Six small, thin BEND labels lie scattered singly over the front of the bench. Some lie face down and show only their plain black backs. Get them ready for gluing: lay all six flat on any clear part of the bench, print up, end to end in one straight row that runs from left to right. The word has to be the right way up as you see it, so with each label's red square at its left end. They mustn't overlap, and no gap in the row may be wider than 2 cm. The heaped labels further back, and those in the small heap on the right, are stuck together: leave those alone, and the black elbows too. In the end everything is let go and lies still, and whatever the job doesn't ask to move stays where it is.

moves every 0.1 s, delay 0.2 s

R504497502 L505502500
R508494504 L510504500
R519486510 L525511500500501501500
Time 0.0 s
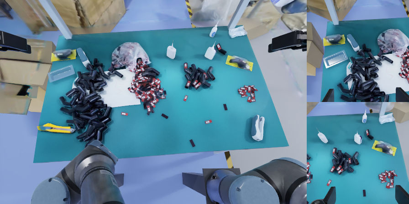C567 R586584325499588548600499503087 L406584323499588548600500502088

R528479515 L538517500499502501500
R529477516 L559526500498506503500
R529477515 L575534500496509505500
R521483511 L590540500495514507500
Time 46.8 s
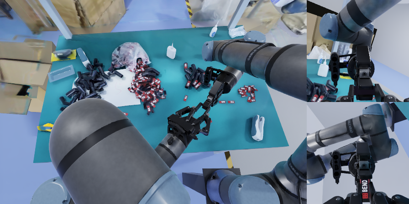C567 R547638303434490426515595473013 L548639304566511574574471439034

R501500502 L498500498498500501518
R506502507499500497490 L487501493494500505513
R511503513499499494490 L478502488489500509500
R520509521499499482490 L459507486479500516500
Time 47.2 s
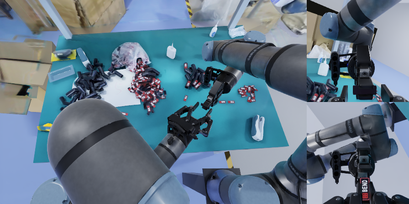C567 R547638303434490426515595473013 L547639304566512574574471439051

R527514528498499471490 L442511485471499522500
R533522532498502455490 L429518490465499527500
R527518526498503461490 L437518491469498523500
R530522528498506451490 L432522495468498524500
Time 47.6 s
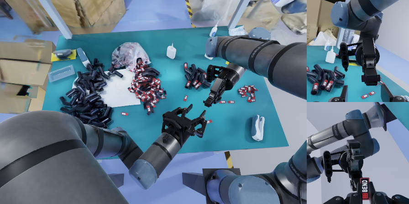C567 R551641308434500425531591472013 L537640302562535570578472445051

R522517521499505463490 L444519495473498519500
R524522522499510454490 L438523500470498521500
R518517516499509465490 L450518500476498517500
R522523518499513456490 L440523504471497521500
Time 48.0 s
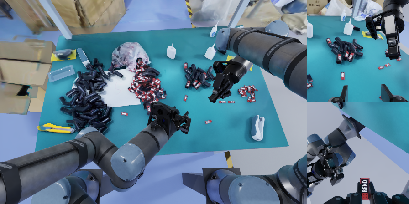C567 R557645313435520427558576470013 L524644301553559561584474452051

R525529520500519448490 L431526508466496525500
R529536523500526439490 L419531512460495530500
R531542525502534435490 L412535514458494532506
R531545526505540433490 L407538514457494533506
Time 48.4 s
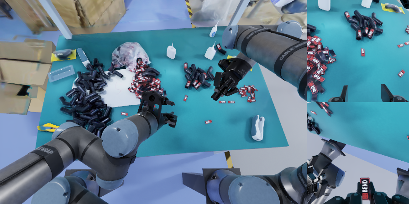C567 R563652318441547434580545461013 L507652303536584541590480462051

R530548526508547434490 L407541515463494529513
R530550526511552436490 L408544517469494524513
R528552524515558439490 L414549518478494516514
R527553523519563442490 L420553519486493510513
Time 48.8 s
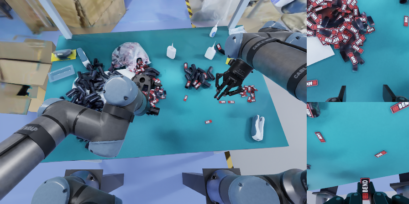C567 R570662323457576451578503437013 L485662307509599511596494472058

R523552520523563448490 L435555517492494506507
R519550517526562454490 L447557513496494503506
R514544513525554464490 L464552508498496502500
R510539509522545472490 L477546505499497501500
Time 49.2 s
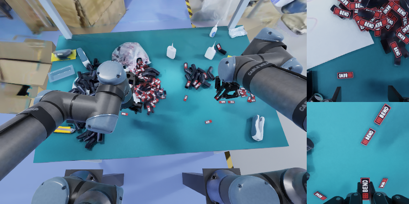C567 R575674327480595476541486410013 L467675312501600500597499477071

R506531506517531482490 L487537503
R504525503511519490490 L493529501
R502520502506510495490 L497522501
R501517500503505498490 L498517500
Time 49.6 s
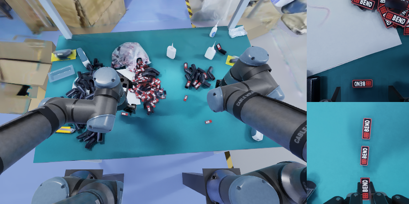C567 R578683329497600496507496400013 L462684313500600499598500480071

R501513500 L499511500
R500509500 L500507500
R500506500 L500504500
R500503500 L500502500
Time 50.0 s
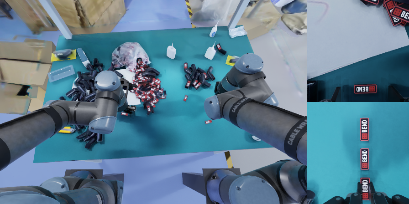C567 R578687330500600500501500400013 L461689313500600499598500480071

R500502500
hold
hold
hold
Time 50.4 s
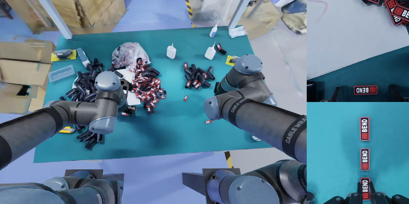C567 R578688330500600500501500400013 L461689313500600499598500480071

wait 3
R500500500500500500515 L500500500500499500480
R500500500500500500515 L500500500500499500480
R500500500500500500515 L500500500500499500476
R500500500500500500515 L500500500500499500476
R500500500500500500506 L500500500500500500486
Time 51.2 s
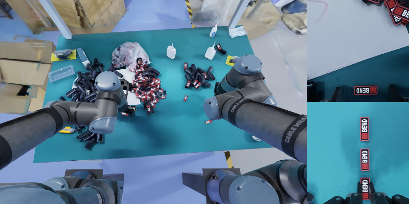C567 R578688330500600500501500400022 L461689313500600499598500480057

L500500500500500500492
L500500500500500500492
L500500500500500500492
L500500500500500500460
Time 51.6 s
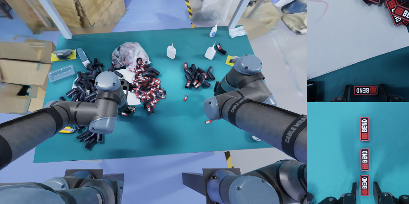C567 R578688330500600500501500400028 L461689313500600499598500481043

L500500500500500500460
L500500500500500500460
L500500500500500500461
L500500500500500500467
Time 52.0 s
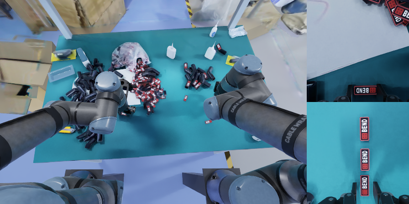C567 R578688330500600500501500400028 L461689313500600499598500481033

L500500500500500500467
R501494500 L502496498500501500467
R501489500 L504492497
R504473502 L516486490500508500490
R507458505 L527482484501515500490
R518438510 L548479477501530499490
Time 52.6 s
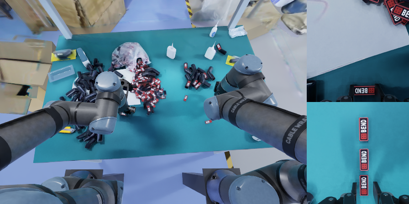C567 R578687329500600500501500400028 L462689312500600499598500480033

R527423514 L565478471501544499490
R540411520 L582480471500558499490
R549404524 L594482472500568500490
R553409526 L603485479500575500490
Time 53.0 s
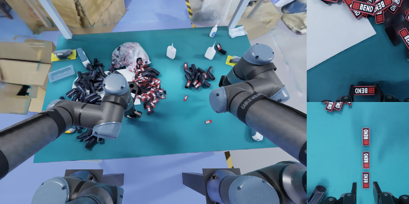C567 R581674332500600500501500400028 L472685307500600499591500460033

R554415526 L608487485500579500490
R547431522 L611490495500581500490
R540445519 L612492503500582500490
R528462513 L612495513500582499490
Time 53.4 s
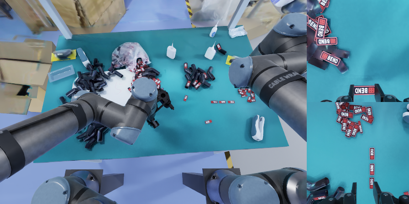C567 R595651339500600500501500400028 L499680302500600499545499411033

R518476508 L611497521500582499490
R511487505 L609498531500582499490
R506493502 L607500538501583499490
R503496501 L603502547501583500490
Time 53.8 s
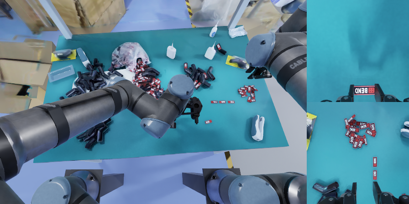C567 R601642342500600500501500400028 L525679305500600499478499403033

R502498501 L599503553501583500490
L588506555501579500490
L578507555500576500490
L562512548500564500490
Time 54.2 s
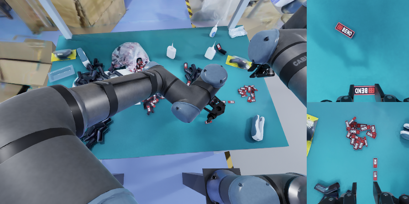C567 R602641342500600500501500400028 L550680317500600500420500440033

L548515541500554500490
L532518528500537500490
L520519518500524500490
L512517510500514500490
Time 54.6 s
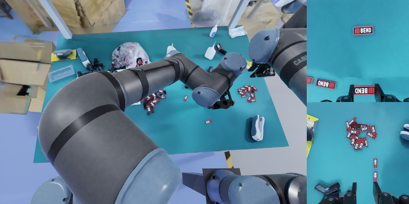C567 R602641342500600500501500400028 L564683328500600500401500487033

L506516506500507500490
L504512504500504500490
L502509502
L502505502
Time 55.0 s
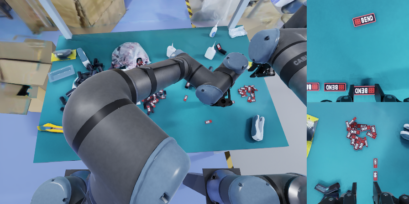C567 R602641342500600500501500400028 L566687330500600500400500499033

L501502501
hold
hold
hold
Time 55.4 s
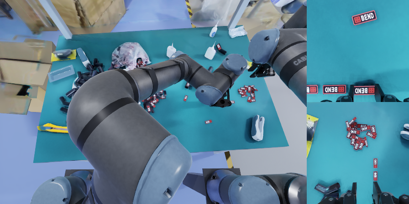C567 R602641342500600500501500400028 L567689330499600499400499499033

hold
L501500501500500499519
L501500501500499499519
L501499501500499500519
L500497500500499500519
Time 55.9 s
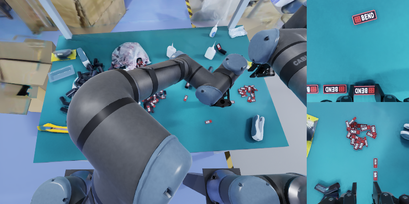C567 R602641342500600500501500400028 L567688330500600500400500500033

L499488495500497500514
L499479490500496500500
L499472470500491500506
L499470451500487500506
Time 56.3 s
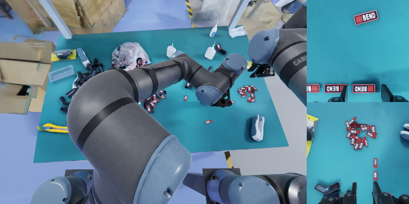C567 R602641342500600500501500400028 L567687330500600500400500498052

L499480435500483500513
L499491425500480500513
L498506433500482500514
L498517443500484500513
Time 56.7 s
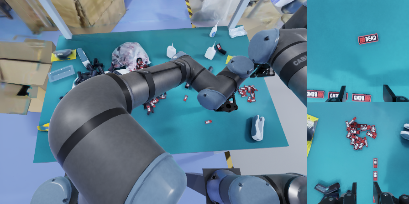C567 R602641342500600500501500400028 L567681318500600500401500487058

L498522461500489500507
L499523476500492500506
L499520486500496500500
L499518493
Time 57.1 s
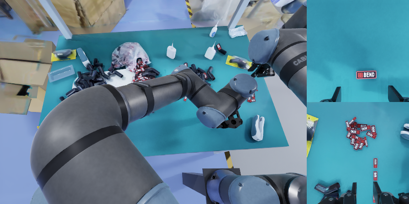C567 R602641342500600500501500400028 L567685306501600500403500475071

L499514496
L499510497
L499507498
L498505498
